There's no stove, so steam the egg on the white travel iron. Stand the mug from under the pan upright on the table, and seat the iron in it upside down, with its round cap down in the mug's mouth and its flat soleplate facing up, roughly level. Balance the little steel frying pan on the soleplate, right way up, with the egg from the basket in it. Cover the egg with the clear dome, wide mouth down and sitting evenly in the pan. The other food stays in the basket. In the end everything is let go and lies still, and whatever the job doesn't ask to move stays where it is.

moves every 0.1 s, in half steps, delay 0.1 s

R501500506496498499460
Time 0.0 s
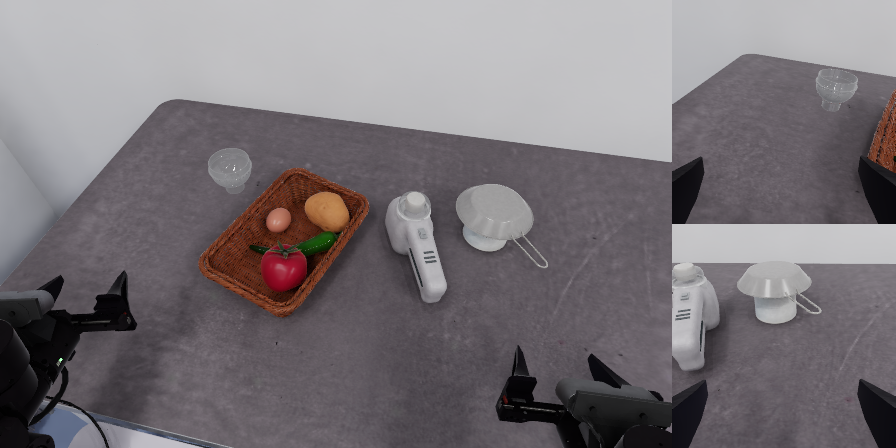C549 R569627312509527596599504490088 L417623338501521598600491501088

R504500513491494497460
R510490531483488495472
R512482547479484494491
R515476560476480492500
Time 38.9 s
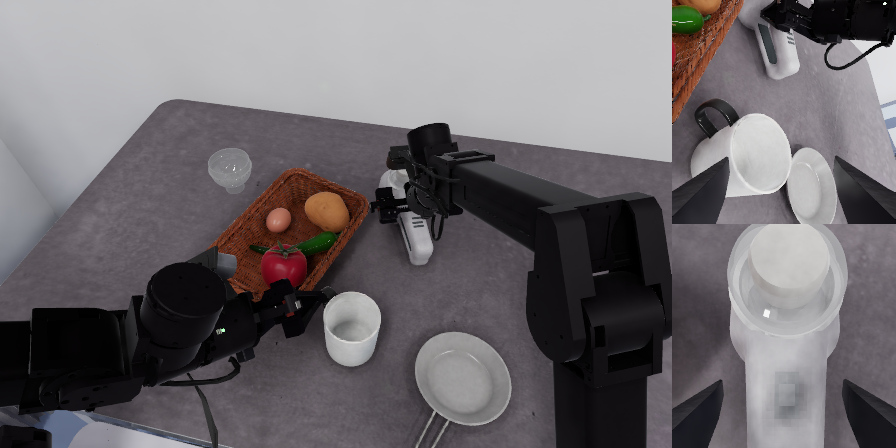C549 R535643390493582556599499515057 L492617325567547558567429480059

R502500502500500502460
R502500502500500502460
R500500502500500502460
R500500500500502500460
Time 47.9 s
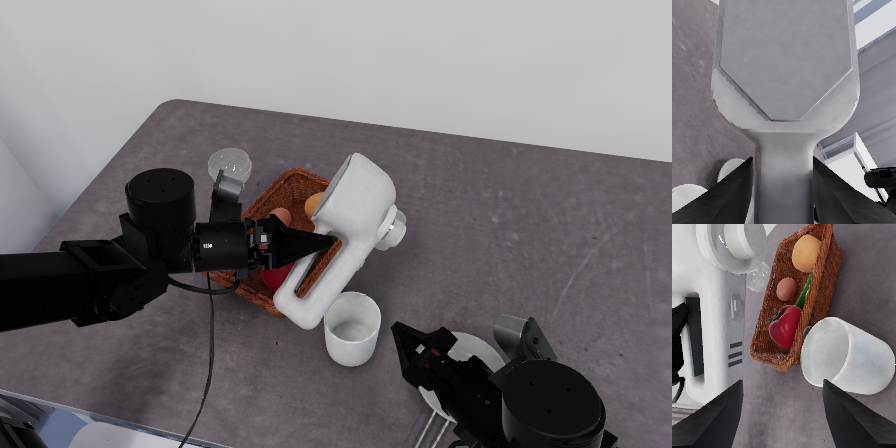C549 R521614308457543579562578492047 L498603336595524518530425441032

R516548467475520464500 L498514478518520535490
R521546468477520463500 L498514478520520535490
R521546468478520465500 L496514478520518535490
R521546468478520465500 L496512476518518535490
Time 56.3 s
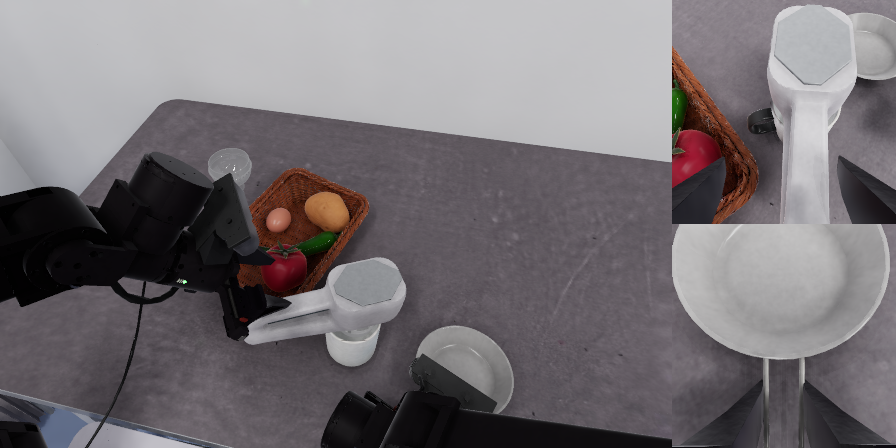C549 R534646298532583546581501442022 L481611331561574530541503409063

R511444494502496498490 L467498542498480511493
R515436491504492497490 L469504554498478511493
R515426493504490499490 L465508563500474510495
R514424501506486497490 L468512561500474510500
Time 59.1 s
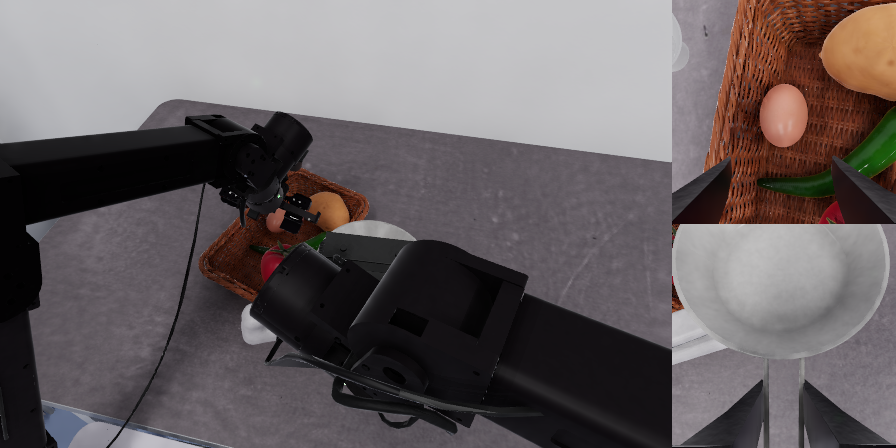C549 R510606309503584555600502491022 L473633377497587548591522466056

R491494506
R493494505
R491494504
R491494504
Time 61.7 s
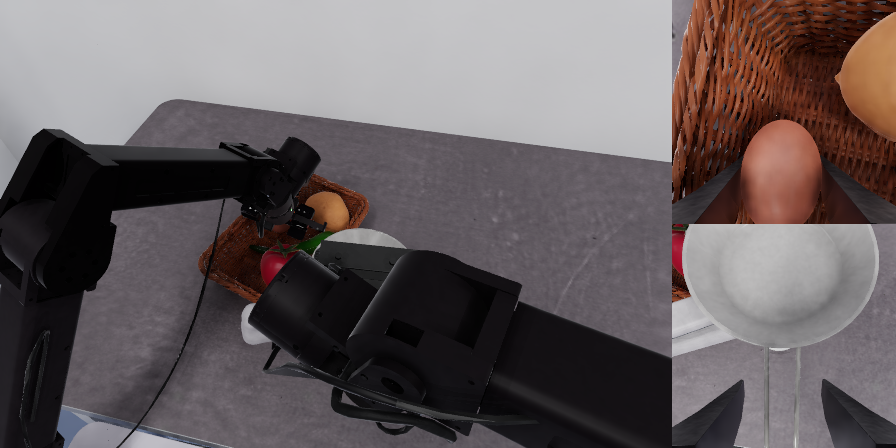C549 R508605306499584554600506494046 L475651388496587549592522469042

R530458488507508525500 L500502500500500498494
R539472503506508535500 L502488500500500500504
R539482513507506541500 L502476498
R538488520509504541500 L499448496500502500500
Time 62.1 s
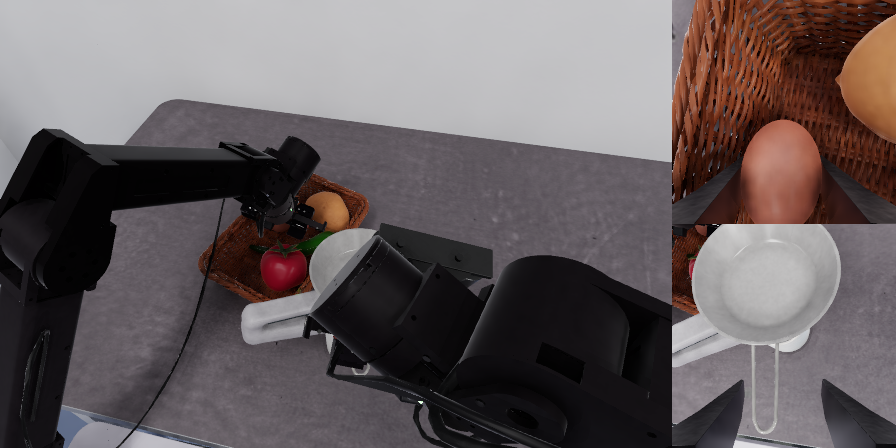C549 R517598306485580558596527488046 L475650388496587548592522469042

R535490524511502539500 L497424494
R521492517507500527500 L499434496
R515492516507500525500 L491442481503508493500
R519496517507500525500 L482446465503514491500
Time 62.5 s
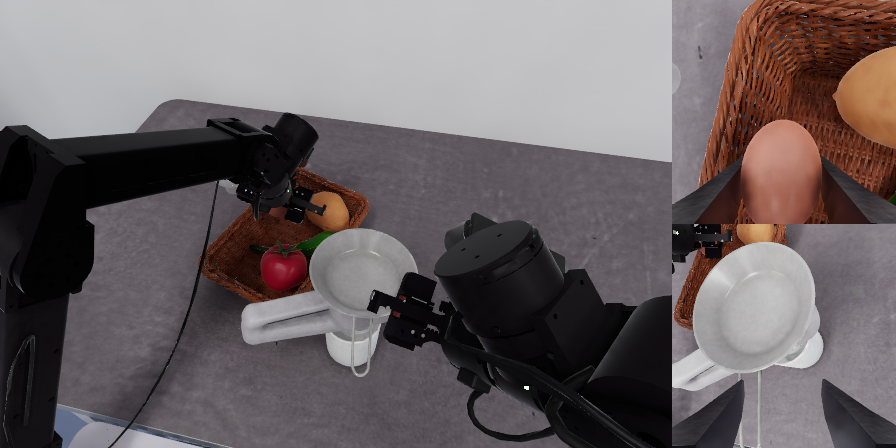C549 R523598310472573562588545487046 L474639386498587549592521467042

R524494518508500525500 L482438469504516489500
R517492517508498523500 L486438468508518486500
R515492516508498523500 L484444456506522487500
R517492515508498523500 L481440453508526486500
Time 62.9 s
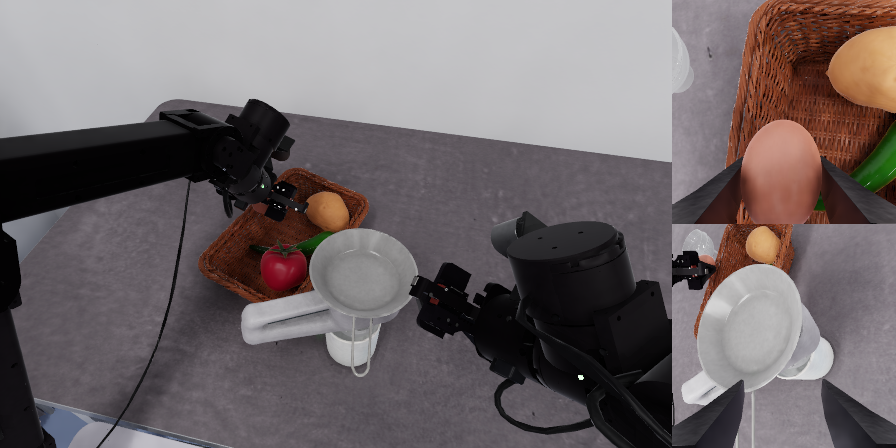C549 R528598313463566565580558486046 L470628379510586551589515457042

R508492509507498515500 L491456473506518491500
R505492507507498515500 L497458470507518493500
R510492510507498517500 L499452458505524491500
R514492512507498519500 L497436448506528489500
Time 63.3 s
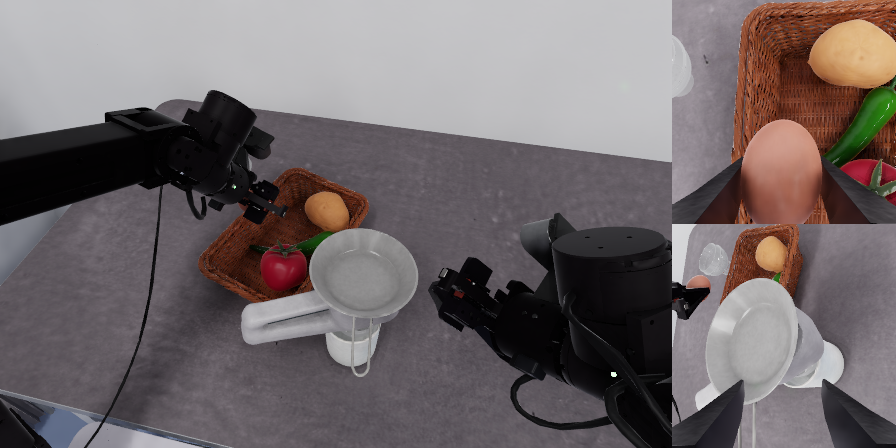C549 R532598315458561567574566486046 L468620372522583552584512446042

R510490510507498519500 L507438446505530493500
R508490509507498519500 L518448440502530498500
R508490509509498517500 L524450439502530498500
R505490507509498515500 L534452441500528500500
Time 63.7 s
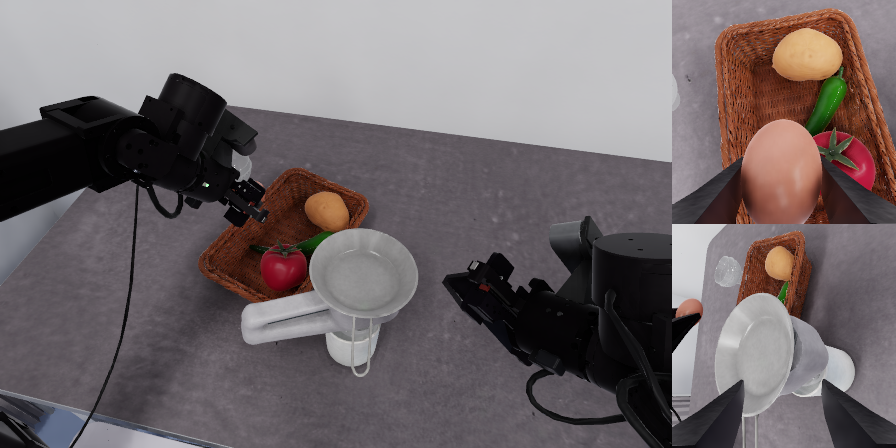C549 R535598317453555569566574487046 L470610362533581549573510433042

R503490506506498511500 L547456443501526504500
R503490504506498511500 L553464442497526507500
R500492502505500507500 L530476462499516504500
R498490502505498505500 L531484468497512507500
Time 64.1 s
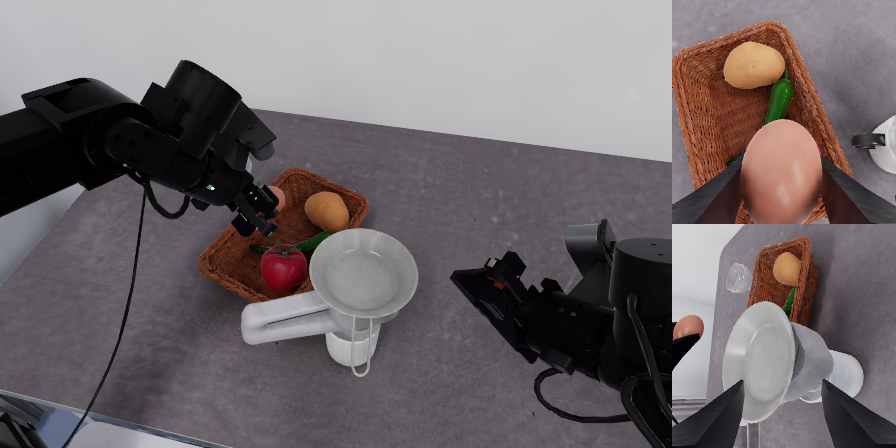C549 R536598318450551570562578488046 L479603353539582542561511422042

R498490502505498505500 L546488463495512509500
R500492502505498505500 L563486454495516509500
R498494502 L539490467497510505500
R498492502 L537494471495506507500
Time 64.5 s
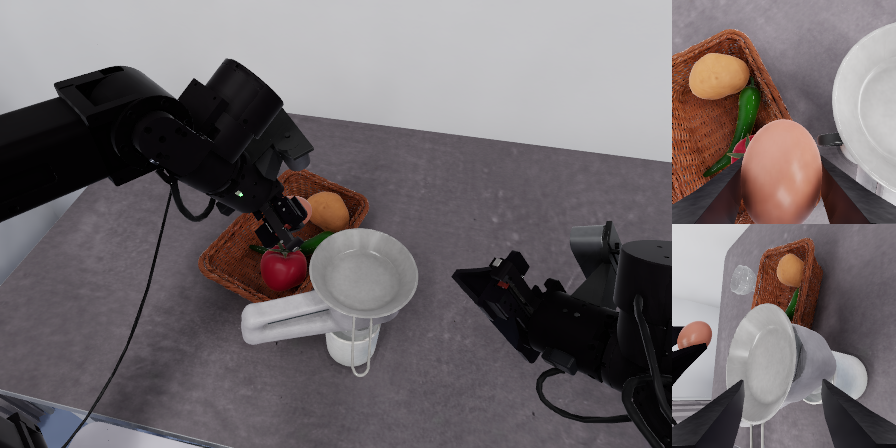C549 R536598318449549571560579489046 L488602346538585536552512416042

R498492502503500504500 L549496469495506507500
R500492500 L564500460493510507500
R498492500503500506500 L539498471495506505500
R498494500 L533498478497504505500
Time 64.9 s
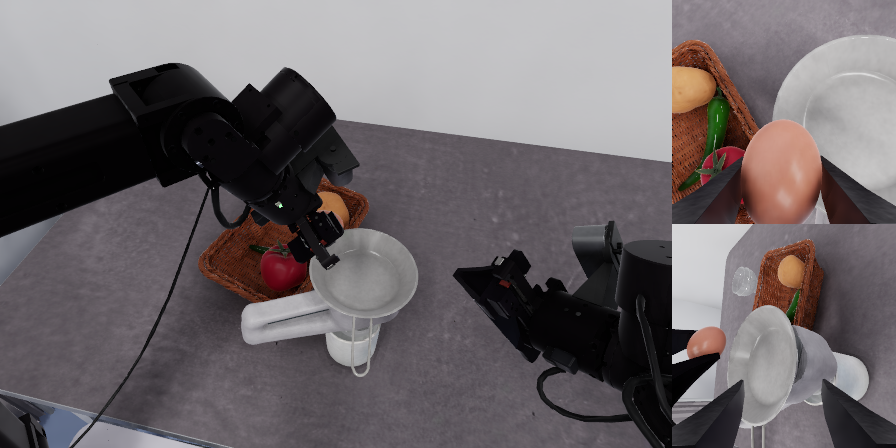C549 R536598318449549571559580488046 L498603340536588531546512412042

R498492500 L537498479497504507500
R498492500 L541502477497504505500
R500494502 L531502478497502505500
R500496502 L522498486499500504500
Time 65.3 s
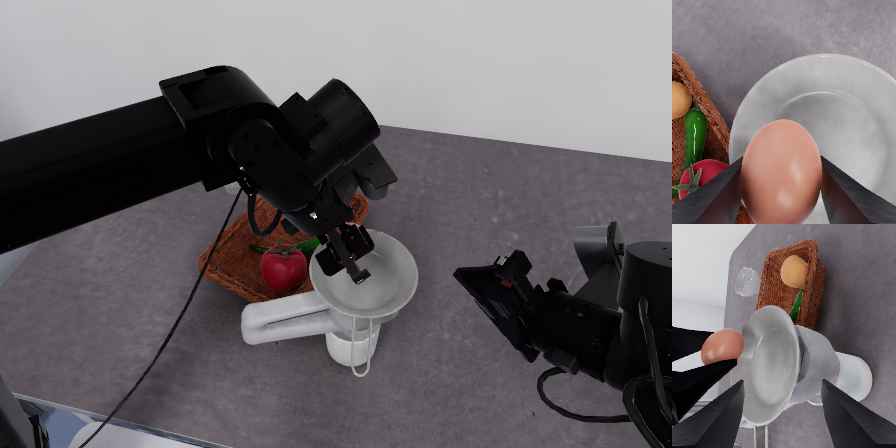C549 R536597318448547571558581489046 L506603336534590528542512410042

L516496489
L512498490498500502500
L511498492
L511498492498502500500
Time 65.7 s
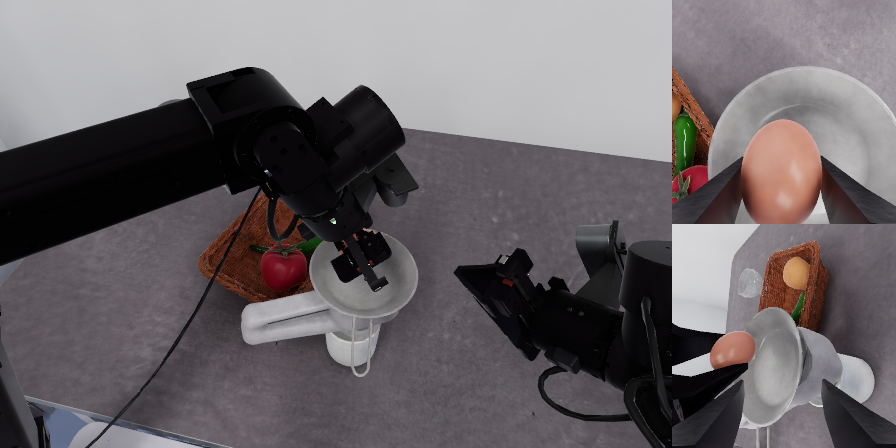C549 R536597318448547571558581490046 L509604335533591527541512410042

L511496492
L513496492498502500500
L510498490
L505498493
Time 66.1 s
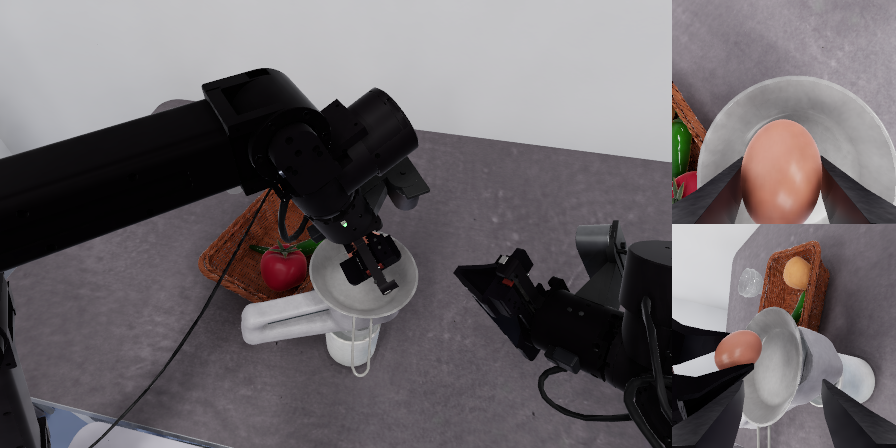C549 R536597318448547571558581490046 L511604334533591526540511409042

L501496496
L499494496
L499494496
L499494496
L500494498
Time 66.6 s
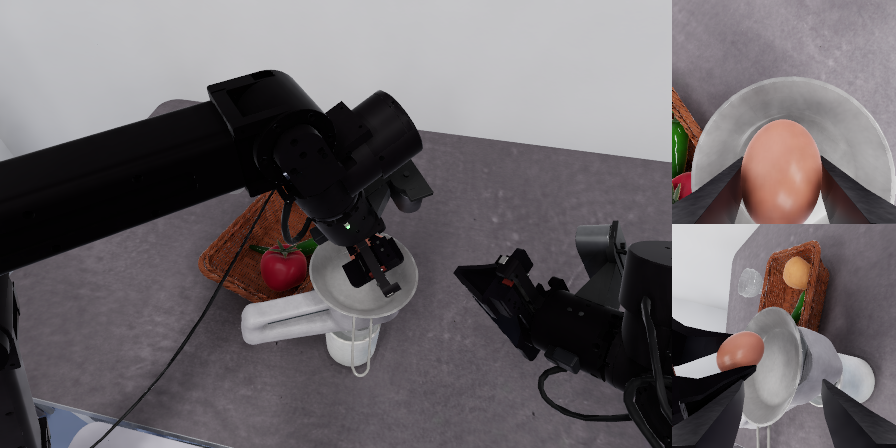C549 R536597318448547571558581490046 L512604333533591525540511409042

L500496498
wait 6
L498508498502500502500
L496516499504500501500
L496532501
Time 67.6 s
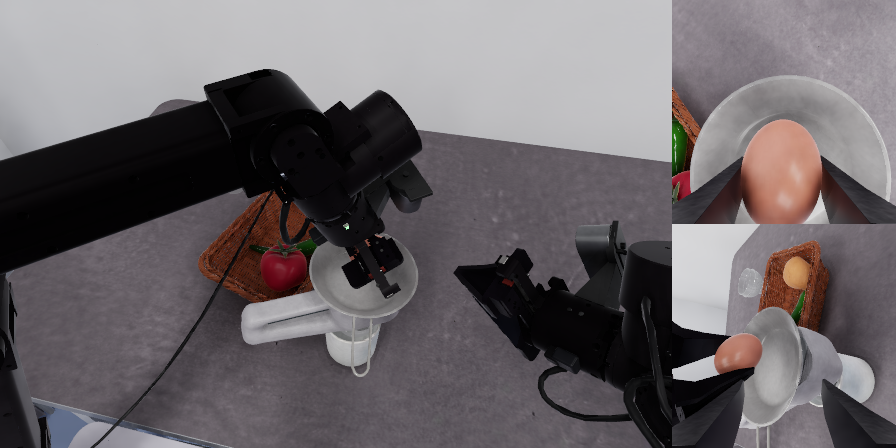C549 R536597318448547571558581490046 L511606332532591526540512409042

L499542504506500499500
L501536504
L503524506
L503510506
